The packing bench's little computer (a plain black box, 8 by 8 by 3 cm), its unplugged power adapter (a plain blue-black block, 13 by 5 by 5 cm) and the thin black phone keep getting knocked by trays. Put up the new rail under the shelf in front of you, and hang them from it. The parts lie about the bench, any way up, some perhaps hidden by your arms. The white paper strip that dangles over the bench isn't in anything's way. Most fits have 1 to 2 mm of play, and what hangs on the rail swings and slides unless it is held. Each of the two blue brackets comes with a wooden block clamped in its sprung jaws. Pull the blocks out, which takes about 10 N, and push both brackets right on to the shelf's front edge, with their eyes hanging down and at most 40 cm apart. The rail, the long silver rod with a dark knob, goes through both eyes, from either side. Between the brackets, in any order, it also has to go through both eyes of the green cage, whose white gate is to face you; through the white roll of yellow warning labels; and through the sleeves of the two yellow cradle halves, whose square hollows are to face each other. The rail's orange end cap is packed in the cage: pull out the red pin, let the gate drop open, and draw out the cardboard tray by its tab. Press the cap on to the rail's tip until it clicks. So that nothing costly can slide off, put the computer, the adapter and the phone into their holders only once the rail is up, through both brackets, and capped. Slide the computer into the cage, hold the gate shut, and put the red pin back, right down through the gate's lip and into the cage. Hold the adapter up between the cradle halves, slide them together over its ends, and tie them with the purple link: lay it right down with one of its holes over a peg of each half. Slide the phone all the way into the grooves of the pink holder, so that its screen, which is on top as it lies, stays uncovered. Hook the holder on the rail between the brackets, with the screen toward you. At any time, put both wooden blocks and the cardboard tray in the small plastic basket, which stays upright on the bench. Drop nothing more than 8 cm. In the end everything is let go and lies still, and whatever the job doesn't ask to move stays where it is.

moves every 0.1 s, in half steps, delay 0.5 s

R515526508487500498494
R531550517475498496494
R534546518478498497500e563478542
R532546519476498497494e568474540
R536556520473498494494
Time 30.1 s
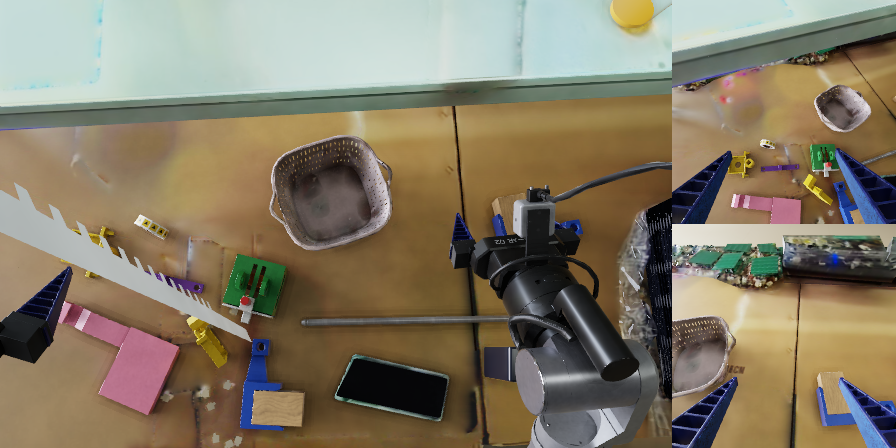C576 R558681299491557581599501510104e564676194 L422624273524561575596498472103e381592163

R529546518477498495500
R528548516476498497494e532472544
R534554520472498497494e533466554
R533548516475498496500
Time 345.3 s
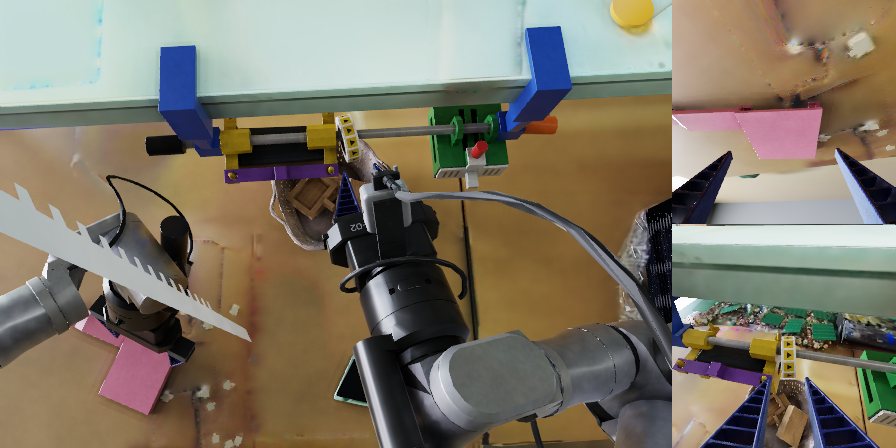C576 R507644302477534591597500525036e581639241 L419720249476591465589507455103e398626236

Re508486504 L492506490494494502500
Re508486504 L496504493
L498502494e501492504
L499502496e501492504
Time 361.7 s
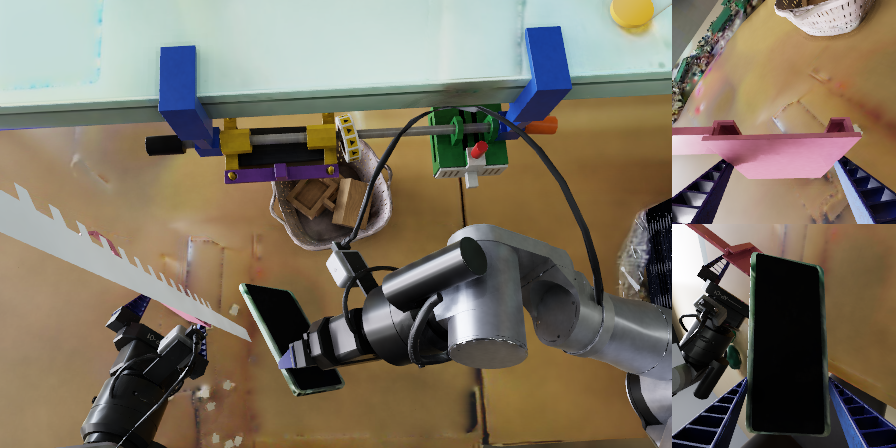C576 R487672246436575485576565506080e591632239 L438706269518554582567554449094e379622207

R468486513480520503490 L535492535525512492490
R475490508484516503490 L527492529521510493490
R487494504492508503490 L512496517511506496490
R497500503 L511496515509504497490
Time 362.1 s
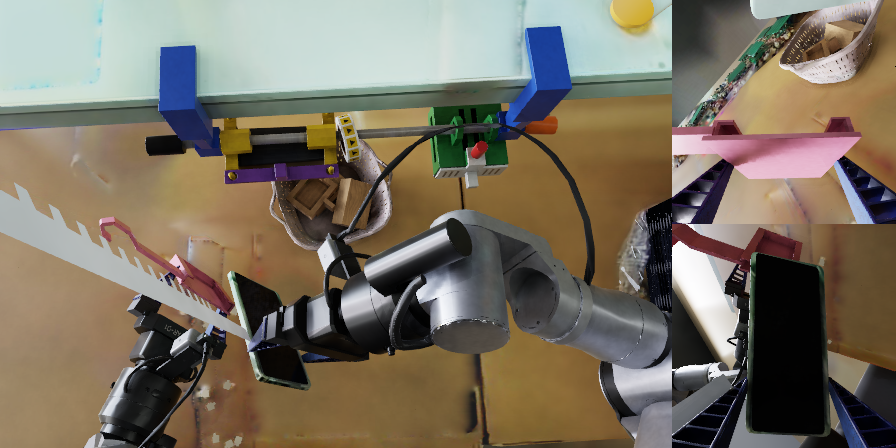C576 R478667248431570484572566478080e585634241 L448704277534531589567558454094e381631208

L518494515511506496490
L516494516509506497490
L511496513508504497490
L511496509508504497490
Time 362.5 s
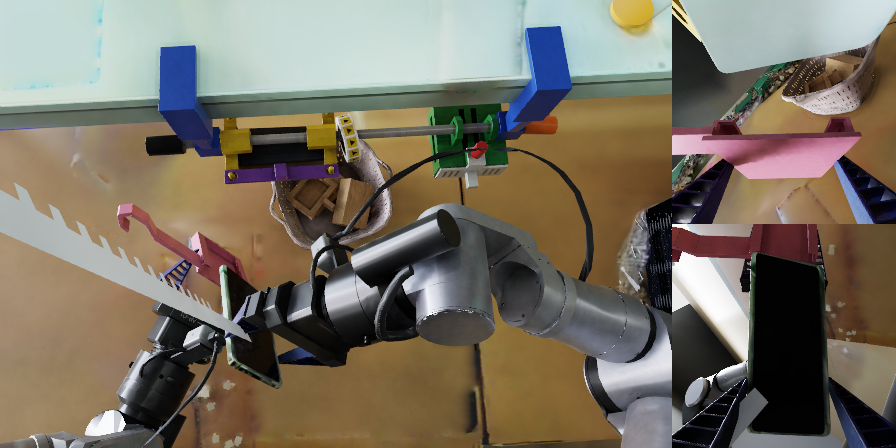C576 R472663250427567484567563461080e582635243 L454703283543515589567561457094e386639210

L509498508508502497490
L507498508506502498490
L508498506506502498490
L509496508506504498490
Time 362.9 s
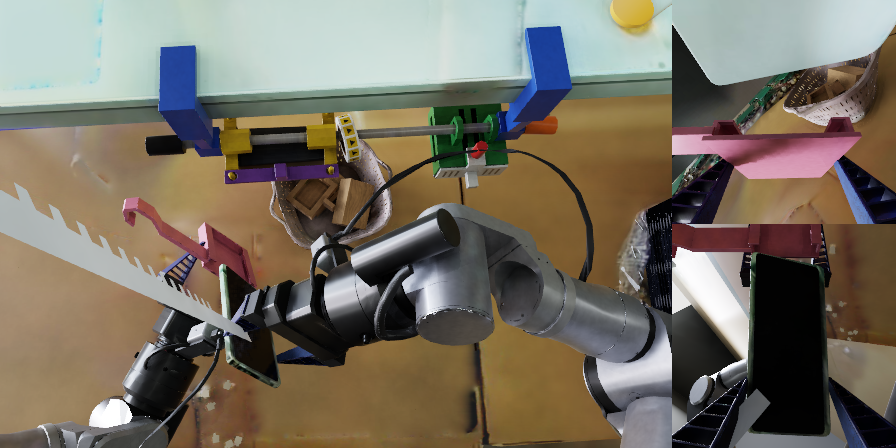C576 R472663250427567484566563460080e582635243 L457702286547508588567562459094e388641212

L508498506
L503498503
hold
hold
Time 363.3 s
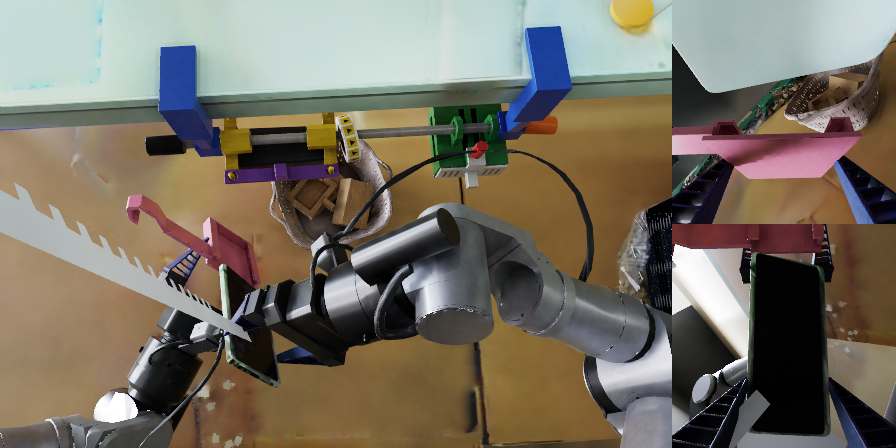C576 R472663250427567484566563460080e582635243 L459701288549504587567563460094e389643213

hold
R496504501 L503498497
R494506500501500497490 L504496494
R492506501 L504494494
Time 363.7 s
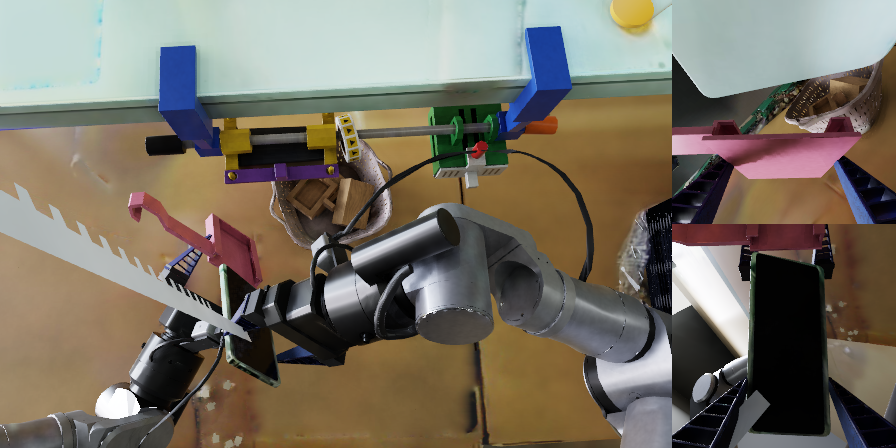C576 R472663250427567484566563460080e582635243 L460701289550502587567563460094e390644214

R492506501 L500494494
R494506502499498498490 L500496494
R494506502 L500496494
R496504501 L501496496
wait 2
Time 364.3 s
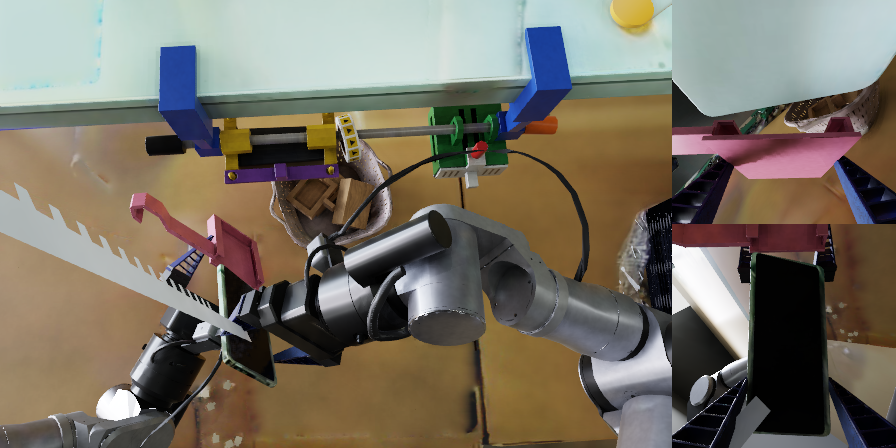C576 R470665250428567484567563460080e581635243 L460700288550501586567563460094e390644214

hold
hold
hold
hold
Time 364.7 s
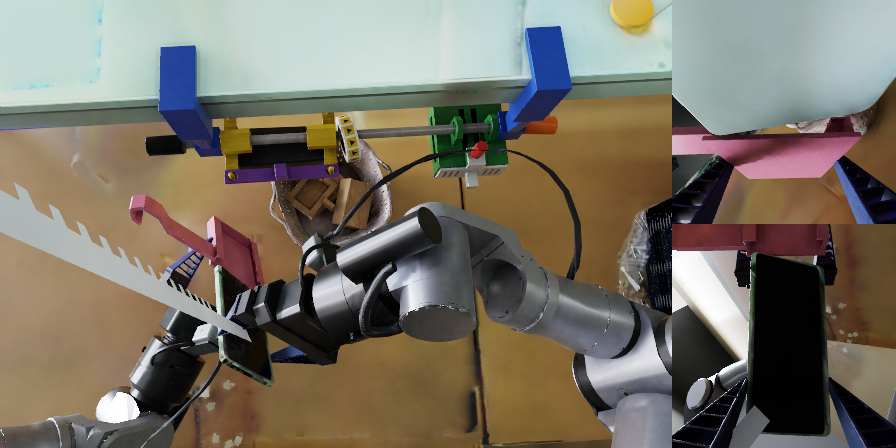C576 R469666251428568483568562460080e579636244 L461699287550501586567563460094e389643213

R501500502
R501500502503498501490
R499504504 L501496496
R498506507 L502492493
R498508507 L504492492
R498508507 L504494492
R497506505 L503496495
R497504505 L503496495
R497506505 L502494493
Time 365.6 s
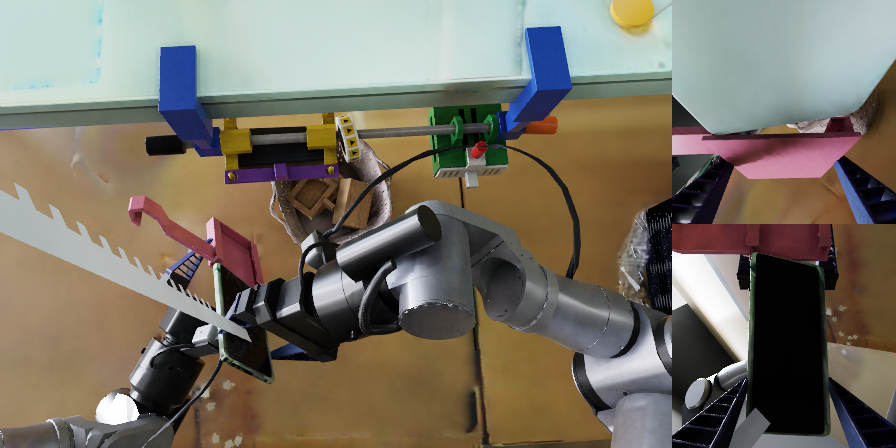C576 R469666251428568484568563462080e579636244 L461699287550502587567563460094e389643213

R499504504 L502496493
hold
hold
hold
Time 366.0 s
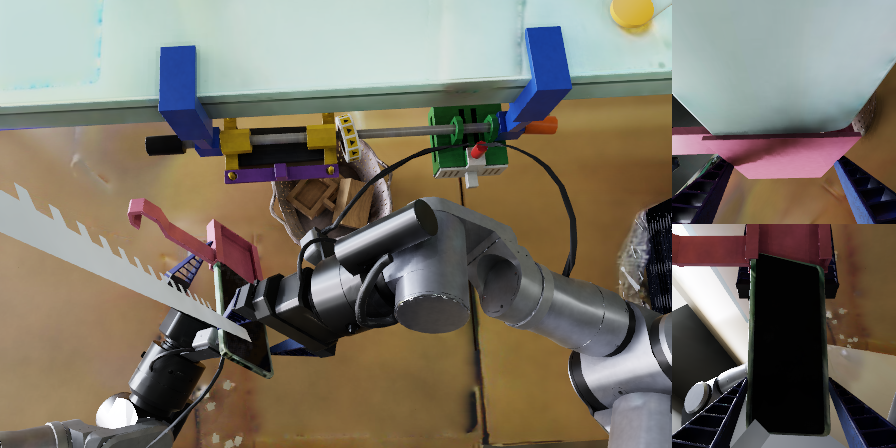C576 R469668253428568484568563462080e579636244 L461697285550501587567563461094e389643213

hold
R499502503 L503498497
R499504504497500499490 L503496497
R497504503 L503496495
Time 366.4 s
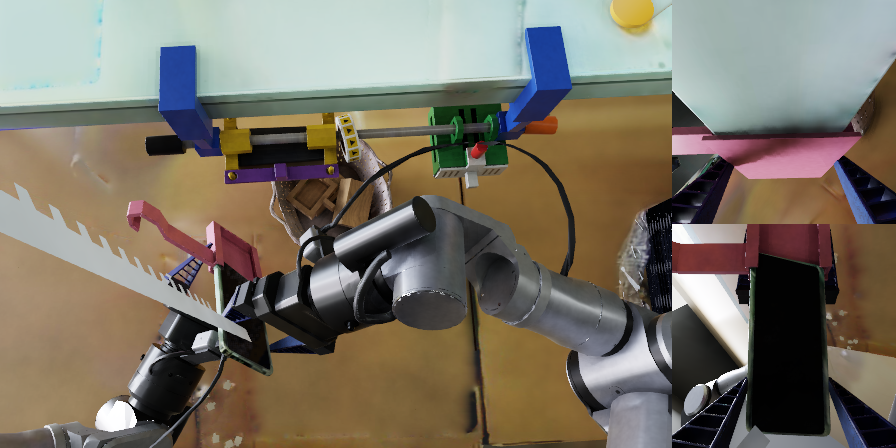C576 R469668253428568484568563462080e578637244 L461697284550502587567563460094e388642212

R499504503 L501496496
R497510509 L503490491
R495516516 L506484485
R493518517 L506482481
R494516515 L507484483
R497510509 L505490490
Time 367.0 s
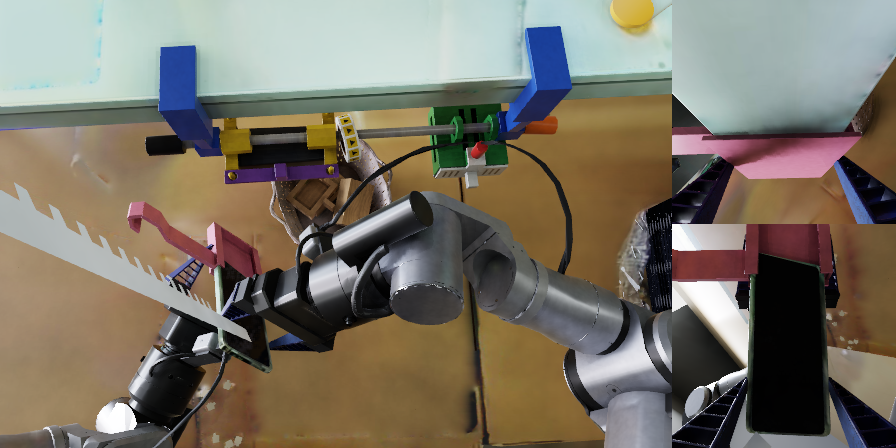C576 R468669254428568483568562461080e577637244 L462696283550501587567563460094e388642212

R497508509 L503490491
R496510508 L501490491
R496510508 L503492491
R498508507 L504492492
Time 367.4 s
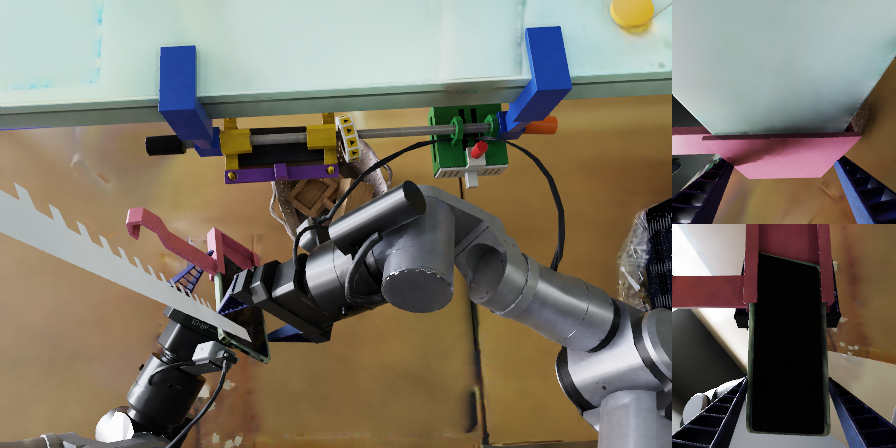C576 R467672257428568483568562461080e575638244 L463693280550502587566563460094e387640211

R499504503 L503496497
R499502503 L501496497
R497504503 L501496496
R497506503 L501494496
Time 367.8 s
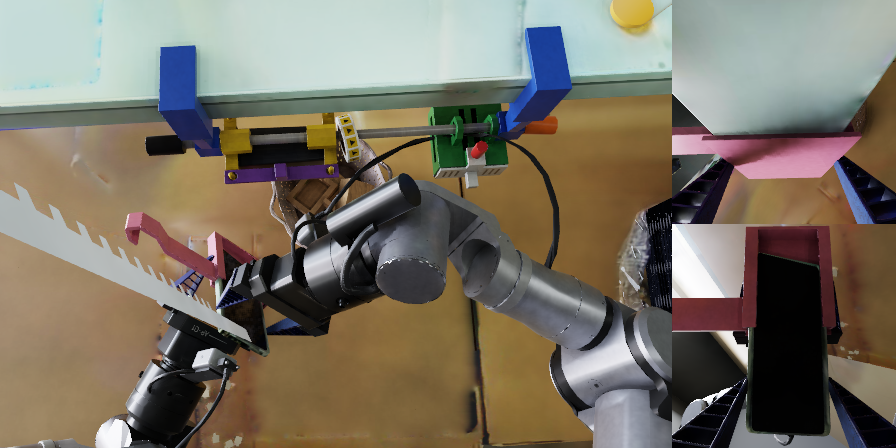C576 R467674259428568483568562461080e574638245 L463691278550502587567563460094e386640210

R497506505 L503494495
R499502503 L501496497
hold
hold
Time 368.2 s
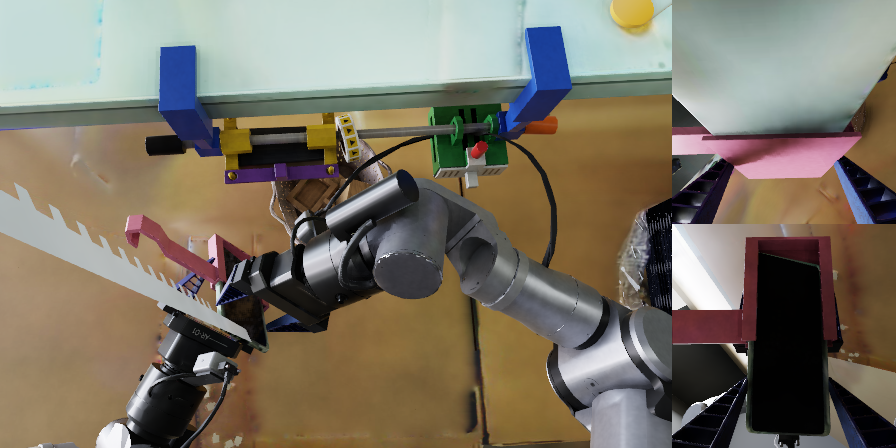C576 R466675261428568483568562461080e573639245 L464690277550502587567563460094e386639210

hold
hold
hold
hold
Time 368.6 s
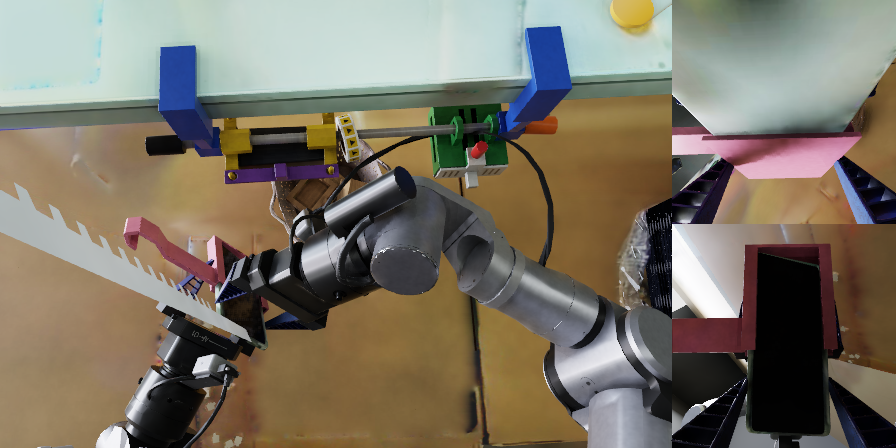C576 R466676261428568483568562461080e573639245 L464689277550502587567563460094e385639210

R500502500500500500524
R500502500500500500524
R500500500500500500519
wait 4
R523482505
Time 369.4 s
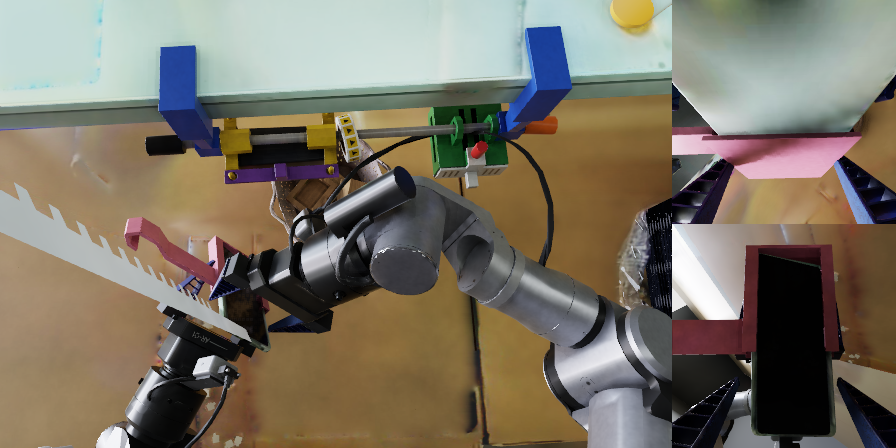C576 R466676261428568483568562461101e573639245 L464689276550502586567563460094e385639210

R544460511
R531466511
R507508502501504502500 L511490475508510497490
R496542495497506503500 L521482449513520494490
R503550497497508503500 L519488443511520494490
R506538500499508503500 L514490453509516497490
